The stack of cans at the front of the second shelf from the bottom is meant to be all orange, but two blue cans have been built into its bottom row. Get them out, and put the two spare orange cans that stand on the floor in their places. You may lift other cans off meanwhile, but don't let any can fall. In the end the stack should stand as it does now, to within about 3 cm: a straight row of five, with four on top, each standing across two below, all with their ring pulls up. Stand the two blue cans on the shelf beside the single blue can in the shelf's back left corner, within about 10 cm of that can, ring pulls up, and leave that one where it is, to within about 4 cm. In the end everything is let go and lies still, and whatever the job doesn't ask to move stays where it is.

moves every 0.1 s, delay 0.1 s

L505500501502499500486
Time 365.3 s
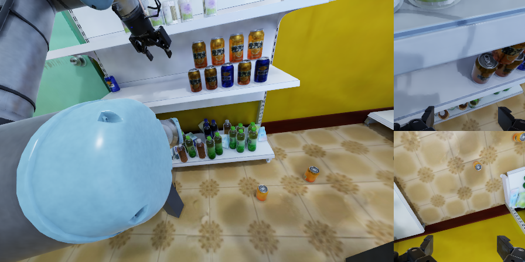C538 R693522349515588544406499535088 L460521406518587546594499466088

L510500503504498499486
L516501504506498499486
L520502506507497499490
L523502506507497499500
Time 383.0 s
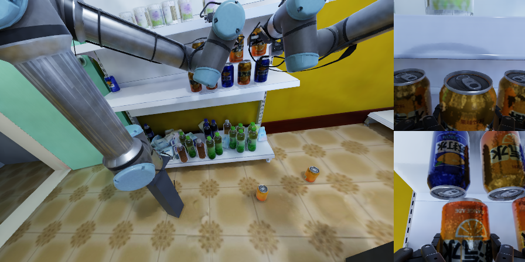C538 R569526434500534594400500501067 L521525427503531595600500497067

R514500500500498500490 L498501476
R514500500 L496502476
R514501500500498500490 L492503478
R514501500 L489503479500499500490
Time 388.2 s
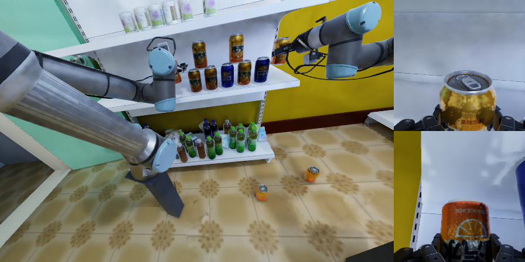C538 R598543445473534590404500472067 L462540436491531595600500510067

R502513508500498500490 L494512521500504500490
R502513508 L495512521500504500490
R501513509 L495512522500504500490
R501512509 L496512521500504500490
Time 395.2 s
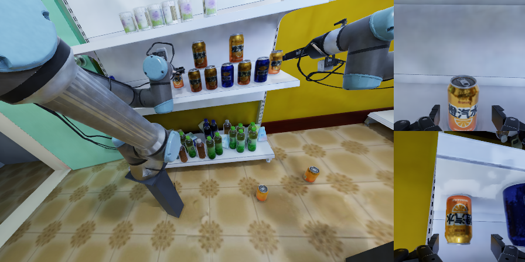C538 R604545426481534592402500480074 L460544442499532595600500501074

R488496479500506500500 L503496487500496500500
R485497481500506500500 L503496487500496500500
R482497483500506500500 L503496487500496500500
R480498487500505500500 L503496487500495500500
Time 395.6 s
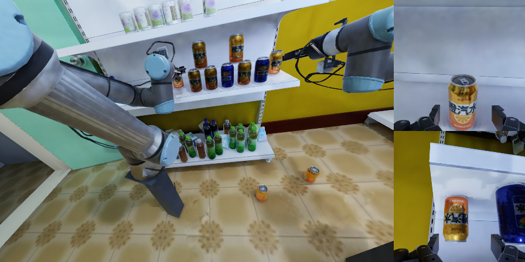C538 R601544421486534593401500485074 L461544439496532595600500505074

R478499490500505500500 L503496487500495500500
R477499492500505500500 L503496487499495500500
R476499494500504500500 L503496487499496500500
R476500496500504500500 L503496487500496500500
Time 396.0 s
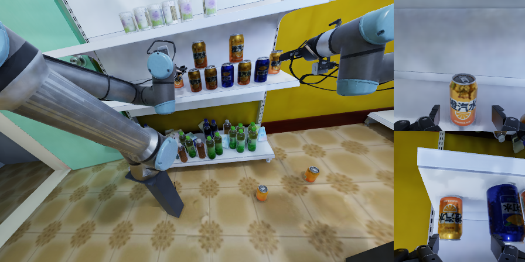C538 R596544418490534594401500489074 L462543436492532594600500508074

R476501497500504500500 L504496487500496500500
R475501498500504500500 L504496487500496500500
R475501498499504500500 L504496488500496500500
R475501499499504500500 L505496488500497500500
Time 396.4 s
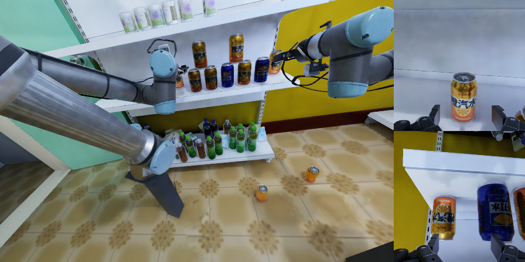C538 R590544417493534594400500493074 L462542433489532594599500512074

R475501499499504499500 L505496488500497500500
R475501499500504499500 L505496487500497500500
R476501499500503499500 L505496487500497500500
R476501499500503500500 L506497488
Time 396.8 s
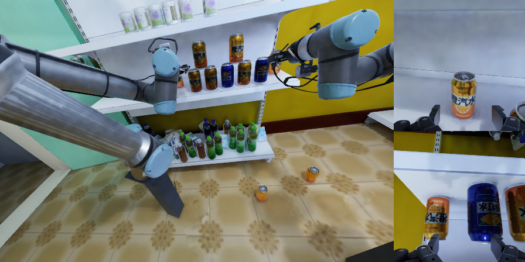C538 R584544417496534594400500496074 L463541430487532594599500514074

R475500499500503500500 L507497488
R475500499500503500500 L508497489
R475500499500503500500 L508498489500498500500
R475499499499503500500 L509498490
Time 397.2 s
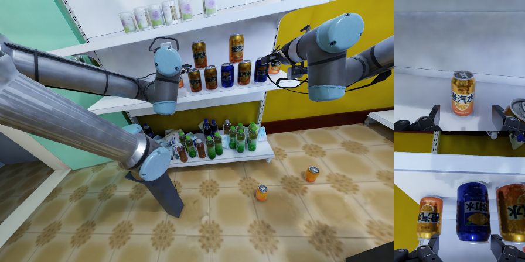C538 R579544417499534594400500499074 L465541427485532593599500516074

R476497499499503500500 L510499491500500500500
R476496500 L511499491
R476495500500503500500 L511499492
R477493500 L512499492500501500500
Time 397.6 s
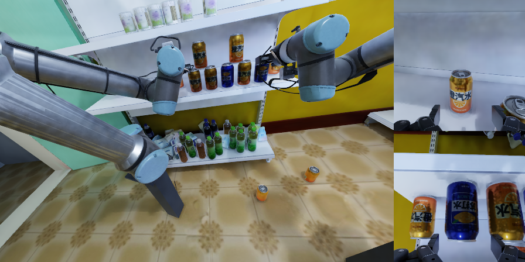C538 R573543417501534594400500501074 L467540424485533593599500516074

R477492500 L512499493500502500500
R478491501 L513500493
R478489501 L514500494500503499500
R478489501 L514501495500503499500
